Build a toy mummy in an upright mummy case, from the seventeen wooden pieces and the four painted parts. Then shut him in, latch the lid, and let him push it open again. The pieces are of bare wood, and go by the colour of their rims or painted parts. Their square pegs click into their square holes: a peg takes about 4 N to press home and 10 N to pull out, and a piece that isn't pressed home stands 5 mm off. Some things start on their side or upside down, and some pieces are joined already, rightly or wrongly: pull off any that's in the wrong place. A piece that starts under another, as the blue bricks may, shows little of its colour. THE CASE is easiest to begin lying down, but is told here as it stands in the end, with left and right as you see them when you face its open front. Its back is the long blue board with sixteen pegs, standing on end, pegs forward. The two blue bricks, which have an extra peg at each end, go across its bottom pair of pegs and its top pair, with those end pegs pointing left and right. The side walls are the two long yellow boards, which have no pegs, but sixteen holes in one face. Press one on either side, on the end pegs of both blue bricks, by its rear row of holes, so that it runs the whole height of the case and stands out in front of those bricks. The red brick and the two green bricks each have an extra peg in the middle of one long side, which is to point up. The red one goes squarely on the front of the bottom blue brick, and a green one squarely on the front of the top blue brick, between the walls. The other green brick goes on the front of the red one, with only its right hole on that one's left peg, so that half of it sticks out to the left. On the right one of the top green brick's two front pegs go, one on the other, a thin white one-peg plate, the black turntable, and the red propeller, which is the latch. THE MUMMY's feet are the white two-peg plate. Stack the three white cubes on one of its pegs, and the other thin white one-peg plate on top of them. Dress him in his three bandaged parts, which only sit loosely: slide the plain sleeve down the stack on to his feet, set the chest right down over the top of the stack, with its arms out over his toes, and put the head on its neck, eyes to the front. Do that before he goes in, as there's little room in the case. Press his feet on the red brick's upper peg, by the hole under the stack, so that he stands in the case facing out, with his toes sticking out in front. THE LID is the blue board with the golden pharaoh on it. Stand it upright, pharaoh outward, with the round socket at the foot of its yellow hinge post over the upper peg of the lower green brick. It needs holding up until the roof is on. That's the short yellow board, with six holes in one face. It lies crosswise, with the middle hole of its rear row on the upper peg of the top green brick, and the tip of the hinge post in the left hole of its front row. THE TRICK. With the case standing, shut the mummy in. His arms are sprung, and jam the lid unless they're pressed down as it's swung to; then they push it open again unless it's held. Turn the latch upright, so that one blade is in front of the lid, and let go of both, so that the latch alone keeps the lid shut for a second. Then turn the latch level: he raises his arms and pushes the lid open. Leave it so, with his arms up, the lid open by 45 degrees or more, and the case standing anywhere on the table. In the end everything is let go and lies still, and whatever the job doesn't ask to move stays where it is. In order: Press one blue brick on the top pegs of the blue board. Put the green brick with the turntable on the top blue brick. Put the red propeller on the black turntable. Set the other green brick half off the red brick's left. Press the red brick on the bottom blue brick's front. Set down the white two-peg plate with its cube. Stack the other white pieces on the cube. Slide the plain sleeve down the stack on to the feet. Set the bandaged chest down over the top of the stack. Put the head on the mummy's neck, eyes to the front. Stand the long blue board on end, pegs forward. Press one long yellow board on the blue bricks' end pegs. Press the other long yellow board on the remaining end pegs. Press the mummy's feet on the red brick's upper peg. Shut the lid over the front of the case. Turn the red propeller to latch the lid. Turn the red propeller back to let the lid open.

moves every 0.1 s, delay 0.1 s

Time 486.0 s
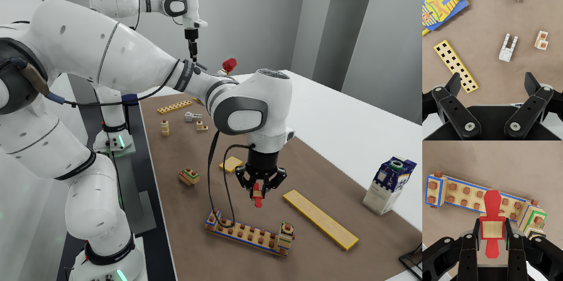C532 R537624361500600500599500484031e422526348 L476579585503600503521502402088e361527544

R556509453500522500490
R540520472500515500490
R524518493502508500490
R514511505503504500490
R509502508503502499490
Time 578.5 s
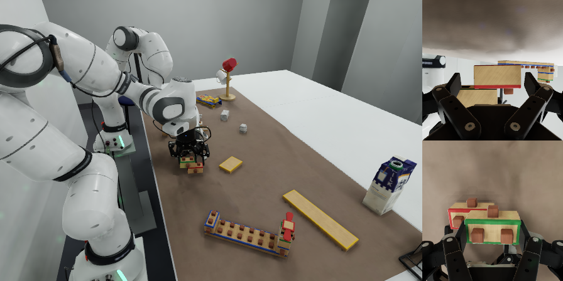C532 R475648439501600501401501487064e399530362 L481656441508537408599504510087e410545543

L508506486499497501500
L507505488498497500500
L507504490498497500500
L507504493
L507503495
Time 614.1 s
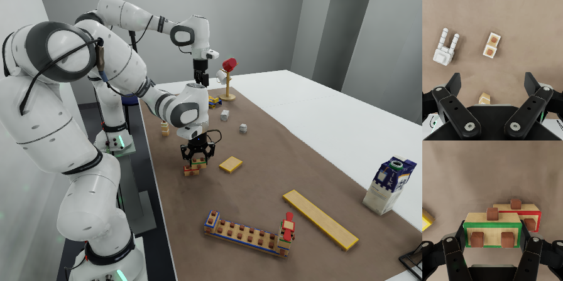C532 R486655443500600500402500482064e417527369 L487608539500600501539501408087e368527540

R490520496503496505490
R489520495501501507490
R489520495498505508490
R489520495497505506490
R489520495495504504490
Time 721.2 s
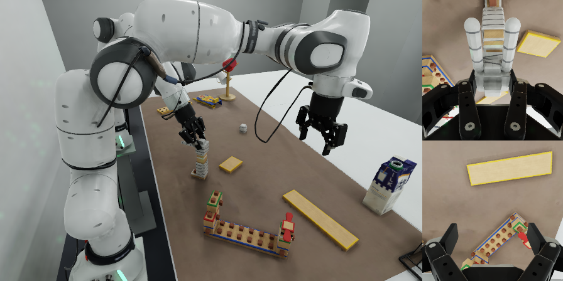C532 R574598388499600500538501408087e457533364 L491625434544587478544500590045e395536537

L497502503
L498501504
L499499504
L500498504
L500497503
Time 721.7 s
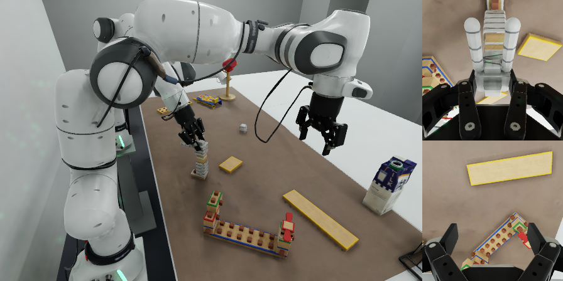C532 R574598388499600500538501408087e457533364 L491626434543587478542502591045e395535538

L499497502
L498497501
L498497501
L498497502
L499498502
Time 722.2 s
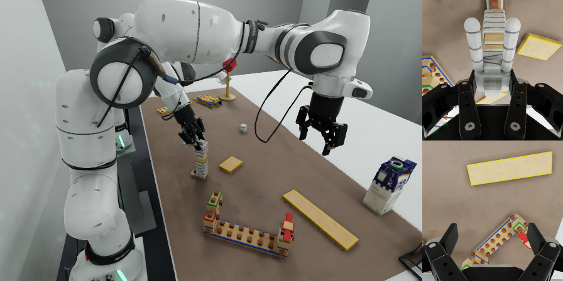C532 R574598388499600500538501408087e457533364 L491626434544587478542502591045e394535538

L499499502
hold
hold
hold
L501504500
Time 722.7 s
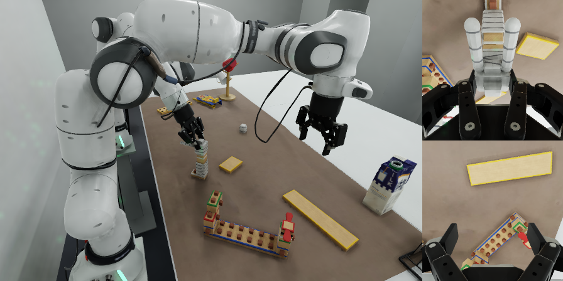C532 R574598388499600500538501408087e457533364 L490625435544587479542501591045e393535538

L501507499
L501509499
L502511499
L503509498
L503508497
L503507496
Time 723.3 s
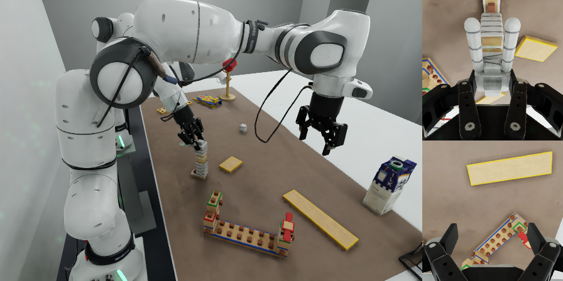C532 R574598388499600500538501408087e457533364 L490627436545587480541500591045e393535538

L503507496
L503507496
L503507496
L502507496
L501507496
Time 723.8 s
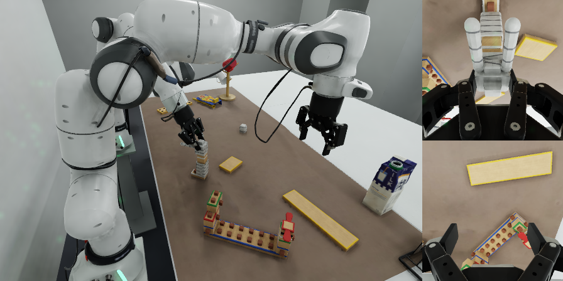C532 R574598388499600500538501408087e457533364 L490627436545587479541500591045e393535537

L501507497
L500506497
L500506498
L500506498
L499500497
L499494497500499502490
L499494497
L499494497
L499494497
L499494497
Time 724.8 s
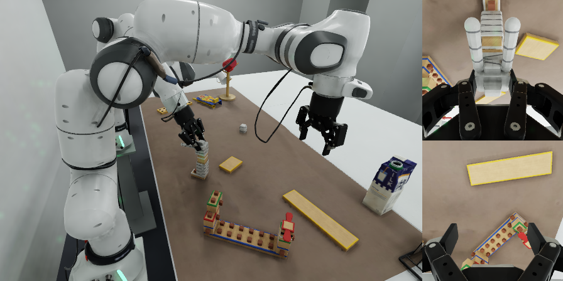C532 R574598388499600500538501408087e457533364 L491627436546586479541500591045e394535537

L499495496
L499495496
L499497497
hold
hold
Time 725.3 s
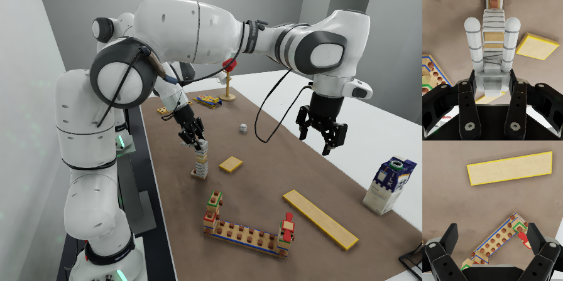C532 R574598388499600500538501408087e457533364 L490625434545587479540501592045e394535537

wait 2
L501503501
L500506502
L500508502
L500510502
L501508502
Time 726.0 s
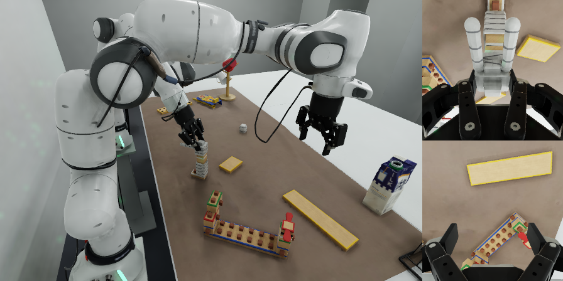C532 R574598388499600500538501408087e457533364 L490626434544588479540502592045e395536537

L501507502
L501507502
L501507502
L501507502
L501507502
L500507502
L500507502
L501502502501502499490
L501497501
L501497501
L501497501
L501497501
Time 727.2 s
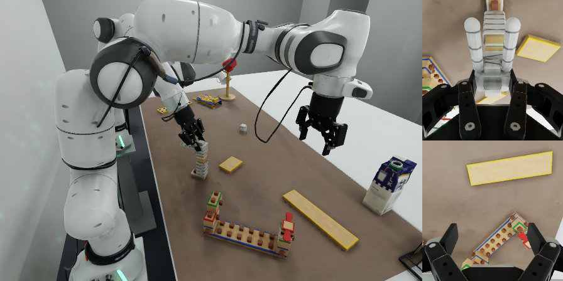C532 R574598388499600500538501408087e457533364 L490627434544588479541501591045e395536537

L501497501
L501497501
L501497501
L500497501
L500497500
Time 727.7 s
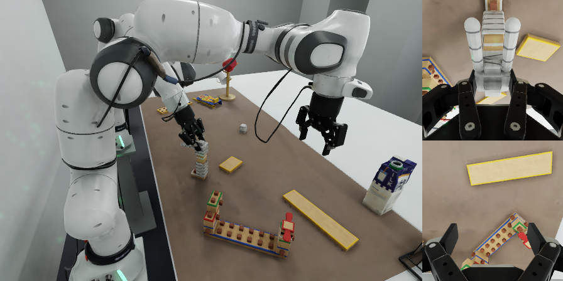C532 R574598388499600500538501408087e457533364 L491627435544588479542501591045e395536537

L499497500
L499497500
L499497500
L499497500
L499497500
L499498500
L499498500
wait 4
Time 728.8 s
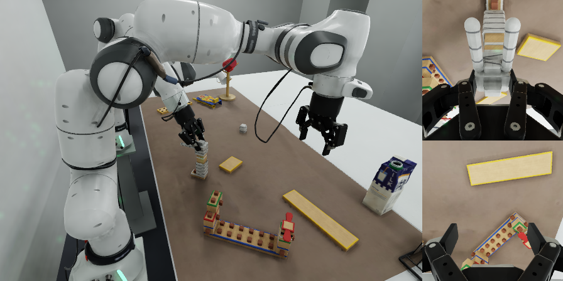C532 R574598388499600500538501408087e457533364 L491626434544587479542501591045e395536538

hold
hold
hold
hold
L500501502
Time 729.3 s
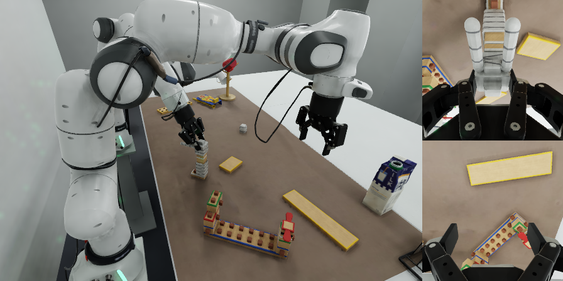C532 R574598388499600500538501408087e457533364 L491626434544587479542501591045e394535537

L500502502
L500505501
L499507501
L499510501
L500513500
L500512500
L501510499
L501508497
L501507496
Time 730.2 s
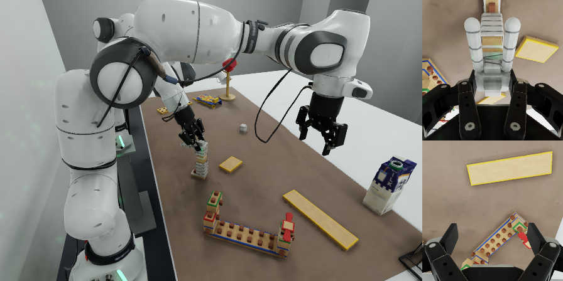C532 R574598388499600500538501408087e457533364 L490627436543588479541501591045e395535538

L501507496
L501506497
L501505497
L501504497
L501503497
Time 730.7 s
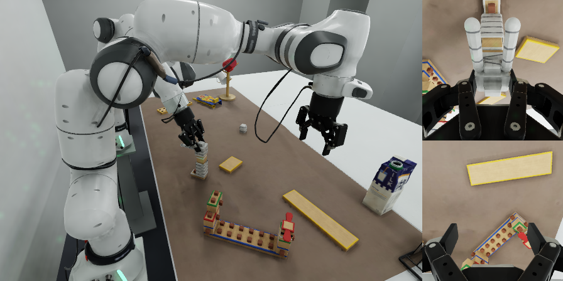C532 R574598388499600500538501408087e457533364 L490629435544587480542500591045e395536537

L501502497
L502500498
L502498499
L502497499
L502497499
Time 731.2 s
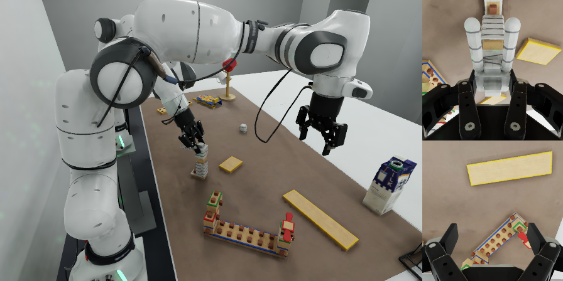C532 R574598388499600500538501408087e457533364 L490629435544587479542501591045e396536537

L502497499
L501498499
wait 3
L500503500
L500506500
L500509500
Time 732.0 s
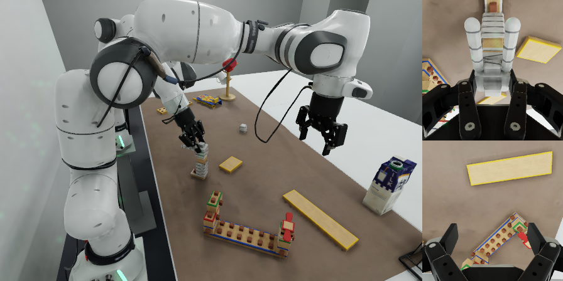C532 R574598388499600500538501408087e457533364 L491629435544587479542501591045e396536537

L499511500
L499512500
L500510500
L500510500
L500510500
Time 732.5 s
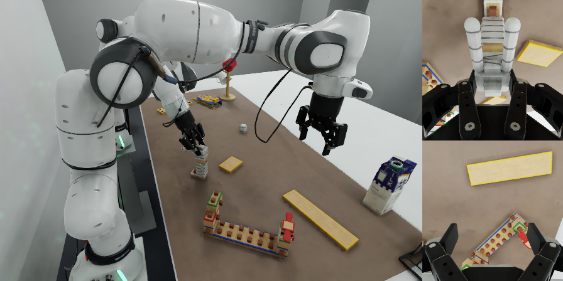C532 R574598388499600500538501408087e457533364 L491632435544588479542501591045e398537537

L500510500
L499511499
L499511500
L499509500
L499506500
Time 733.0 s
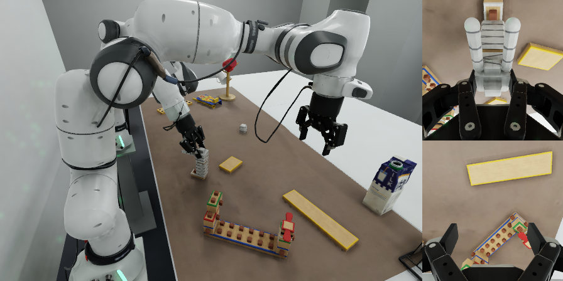C532 R574598388499600500538501408087e457533364 L491636434544587479542501591045e400538537

L499504501
L498504500
L498504500
L498504501
L498504501
L498504501
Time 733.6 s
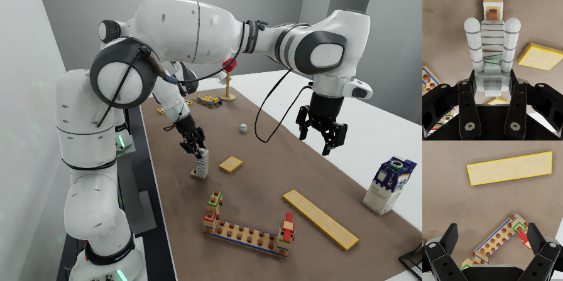C532 R574598388499600500538501408087e457533364 L491636434544587479542501591045e400538537

L497504501
L497504501
L497504501
L497504501500500500521
L497504501500500500521
L496504501500500501521
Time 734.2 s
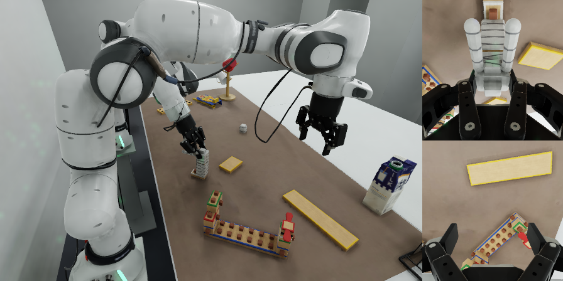C532 R574598388499600500538501408087e457533364 L491636434545587479542501591048e400538537

L497503501500500501514
hold
L501497502
L501497502
L501497502
L501497502
L501497502
L501497502
L500497502
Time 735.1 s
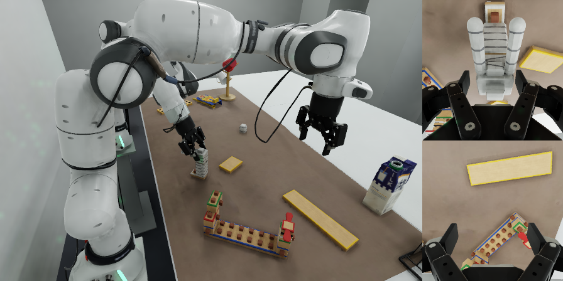C532 R574598388499600500538501408087e457533364 L491638434544587478542502591066e400538537

L496481503
L493465504
L498453517497491503500
L505448532495483506500
L512459545495476509500
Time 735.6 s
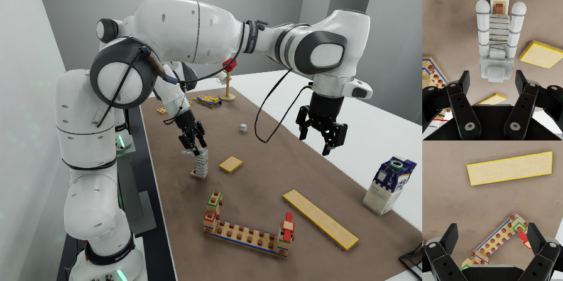C532 R574598388499600500538501408087e457533364 L492627436542587476534510594066e396536538

L516472550494472511500
L516483548493471512500
L517489544491469514500
L517492542490468514500
L518492541490468514500
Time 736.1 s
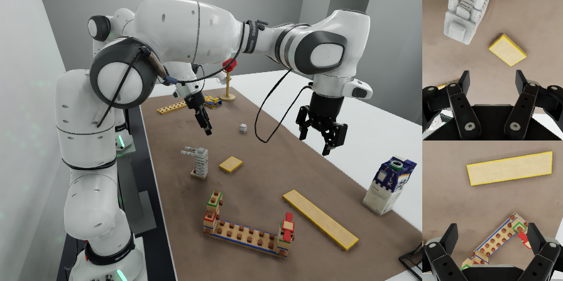C532 R574598388499600500538501408087e457533364 L500619453539590481499521598066e388532540

L518492540491467514500
L518493540491467514500
L518494538491467514500
L518496536491467514500
L519499535490467514500
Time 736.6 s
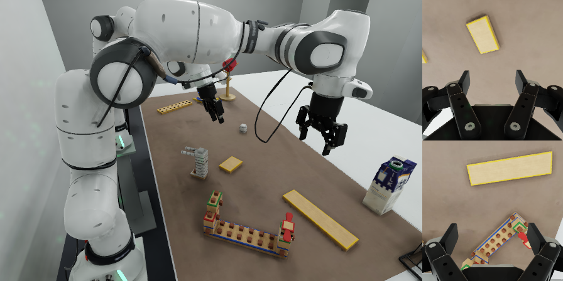C532 R574598388499600500538501408087e457533364 L510616472533594488450528582066e390533543

L520501533490468514500
L522504532490468514500
L523505531490467514500
L523506529490467514500
L523507528490467513500
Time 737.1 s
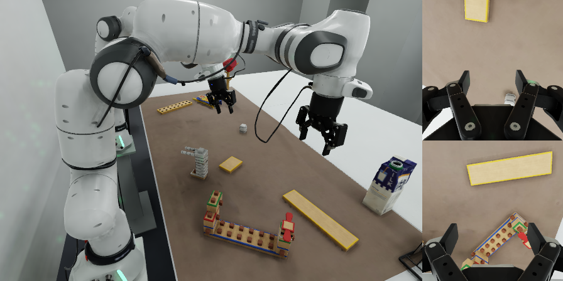C532 R574598388499600500538501408087e457533364 L519614490527596492417527549066e395535546

L524508527491467513500
L524509528492467513500
L524510528493467513500
L525512529494467512500
L526516529495467511500
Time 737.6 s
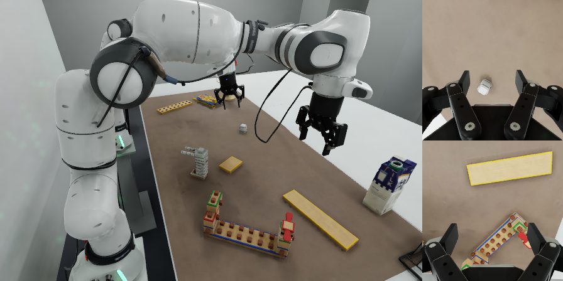C532 R574598388499600500538501408087e457533364 L528616505518598495402519504066e404540550

L527519530496467511500
L527526532497466511500
L528530533498466511500
L529542534499466510500
L530551534500466509500
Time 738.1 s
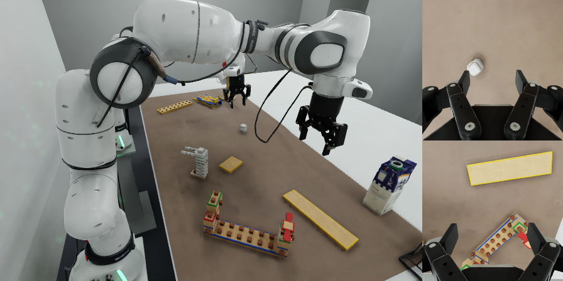C532 R574598388499600500538501408087e457533364 L536621519511599496407509463066e413547552

L528567532501469509500
L525579529502472508500
L519574521502479507500
L516563513502485505500
L513539505502492503500
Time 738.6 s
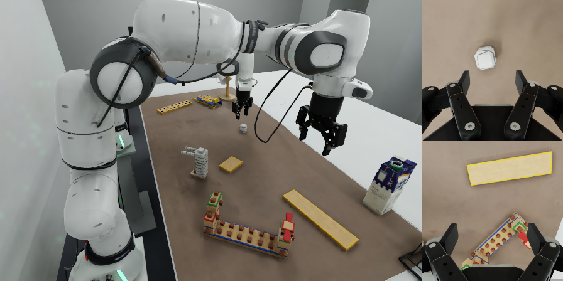C532 R574598388499600500538501408087e457533364 L543644532502600498428500431066e425560554

L509519501502496501500
L506507499
L504503499
L503504499
L501506500503501501500
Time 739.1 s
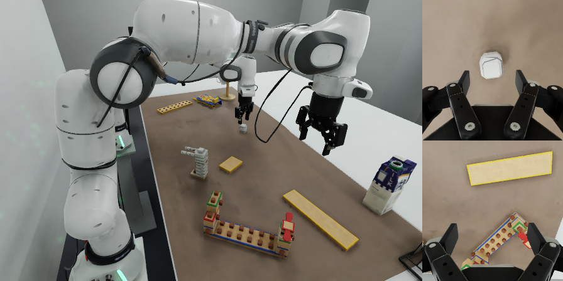C532 R574598388499600500538501408087e457533364 L546650533502600498432500427066e428565554

L500507499
L500506500
L500505500
L500503501
hold
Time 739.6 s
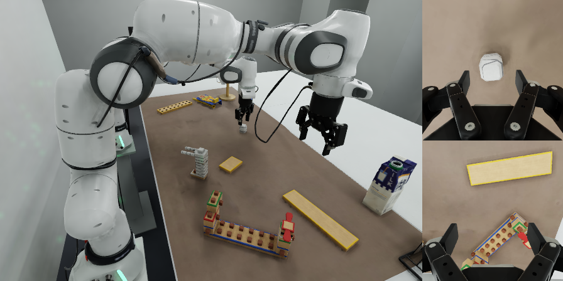C532 R574598388499600500538501408087e457533364 L546651532501600500431501427066e429566553

hold
hold
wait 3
L499506500
L499512500
L499516500
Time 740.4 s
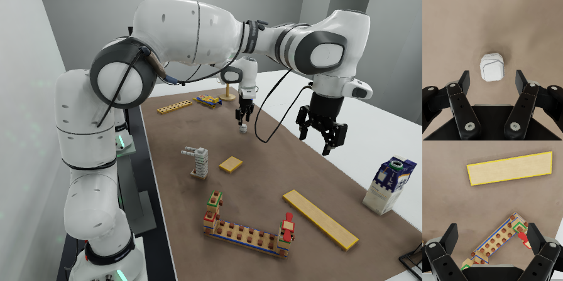C532 R574598388499600500538501408087e457533364 L546652533500600500431501427066e429567553

L499518500
L500517500
L501515499
L501513500
L501512500
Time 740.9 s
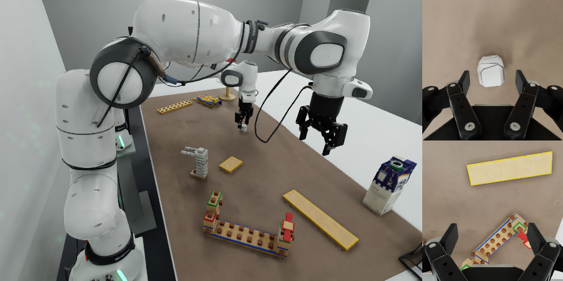C532 R574598388499600500538501408087e457533364 L546657533499600500431499427066e430569553

L500512500
L500509500
L500507500
L500504500
L500503500
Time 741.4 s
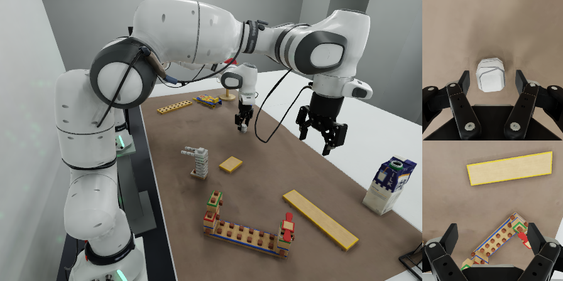C532 R574598388499600500538501408087e457533364 L546660533499600500431499428066e431569553

L500503500
L499503501
L498501501
L498498502
L498496502
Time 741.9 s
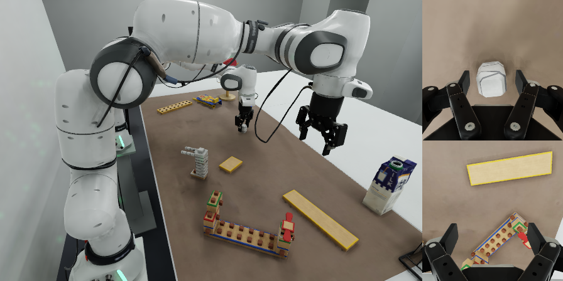C532 R574598388499600500538501408087e457533364 L546661532501600500431500428066e431569553

L498495502
L497496501
L498498501
L498500500
hold
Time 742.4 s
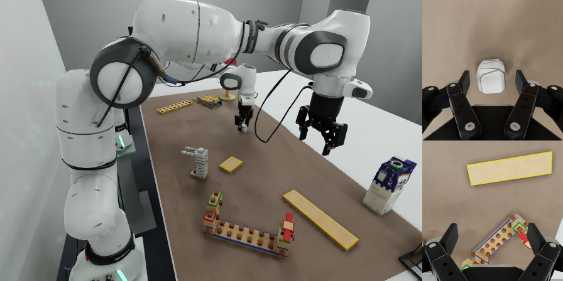C532 R574598388499600500538501408087e457533364 L546660533501600501431501427066e430568553

hold
hold
hold
hold
L501500499499500500460
L501500499499500500460
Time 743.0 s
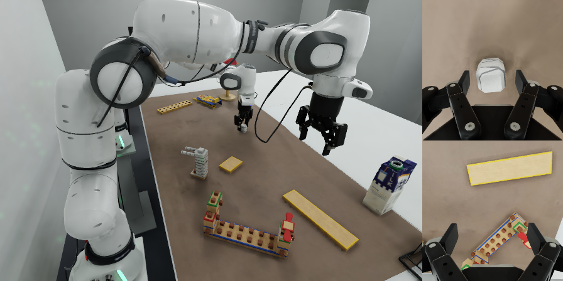C532 R574598388499600500538501408087e457533364 L546660533501600501431501427065e430568553

L501500499499500500460
L501500499499500500460
L501500498499500500463
L501500498499500500463
L501500498499500500463
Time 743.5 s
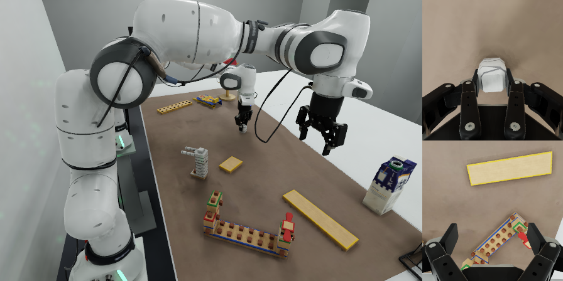C532 R574598388499600500538501408087e457533364 L546660533501600501431501427038e430568553

L501500498
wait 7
L500485498500499500490
L499469496500498500490
L488461478500487500490
L474457461500477501490
L462461446501470502490
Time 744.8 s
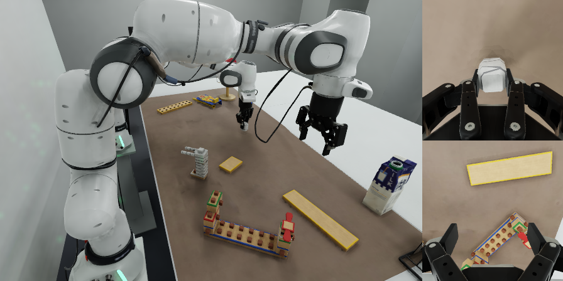C532 R574598388499600500538501408087e457533364 L546653528503600499439501421037e428565551

L454467440502468503490
L449471440502466504490
L449474444502465503490
L450474448502464503490
L451475451502464503490
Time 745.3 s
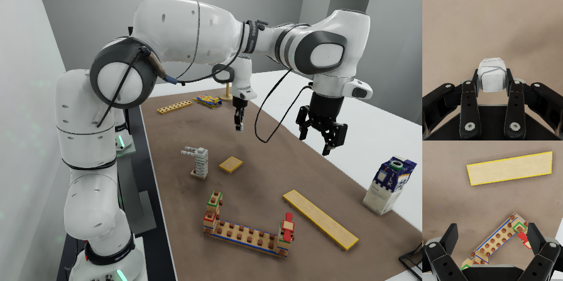C532 R574598388499600500538501408087e457533364 L533642501502600498479499402037e421555543

L453474451502464502490
L453474451502464502490
L453474450502464502490
L454474450502465502490
L455474450502465502490
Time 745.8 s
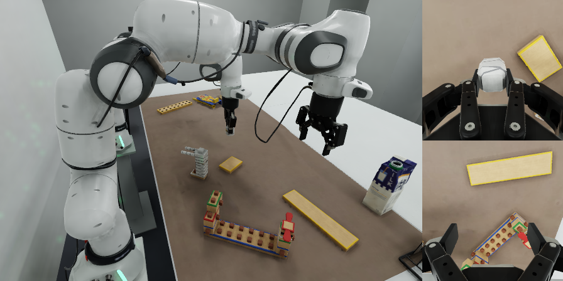C532 R574598388499600500538501408087e457533364 L520634480502600499520498402037e414549536

L455474450502464502490
L456474450502464502490
L457474450502464503490
L459473449502464502490
L461472448502464502490
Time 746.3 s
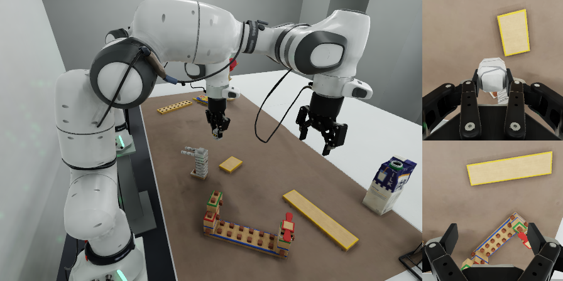C532 R574598388499600500538501408087e457533364 L503625455501600500566499424037e407546527

L463472446501464502490
L463472445501465502490
L473489461501474502490
L484507475501482502490
L495514490501490502490
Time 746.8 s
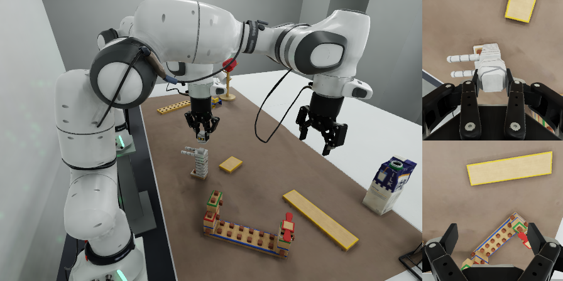C532 R574598388499600500538501408087e457533364 L491617436501600500588499453037e404546520

L501513499501494502490
L503508501500497502490
L502502499
L501499498
L501499497
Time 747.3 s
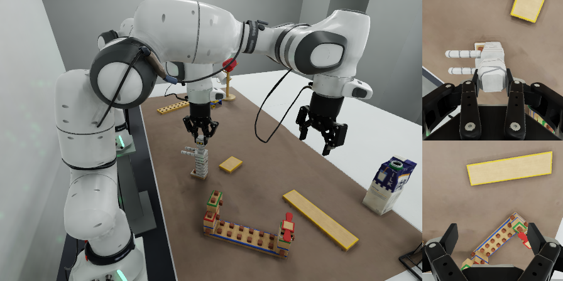C532 R574598388499600500538501408087e457533364 L490621436499600501591501458037e404547519

L501499498
L500500498
hold
hold
hold
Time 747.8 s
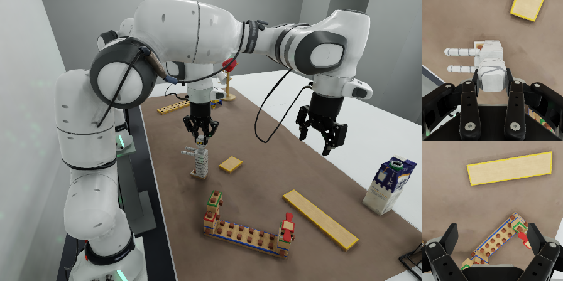C532 R574598388499600500538501408087e457533364 L490621435499600501591501459037e404547518

hold
hold
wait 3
L499499501500507500490
L499499501500513500490
L499499501500524500490
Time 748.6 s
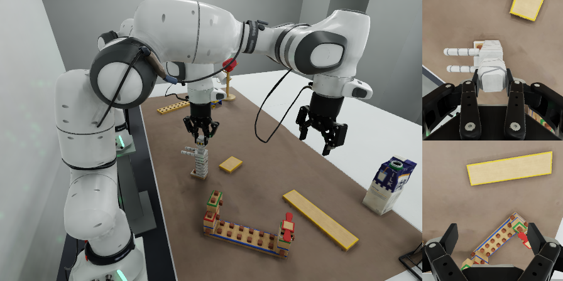C532 R574598388499600500538500408087e457533364 L490621435499600501590501456038e404547518

L499499501500532500490
L499499501500537500490
L500499502500538500490
L502500503501539499490
L503500503501539499490
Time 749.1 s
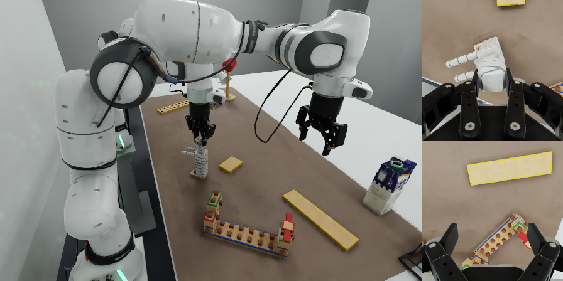C532 R574598388499600500538500408087e457533364 L489621434498600500568501427038e405547518

L503500504501540498490
L504500504501540498490
L505500505502540497490
L506500506502540497490
L506500505502540497490
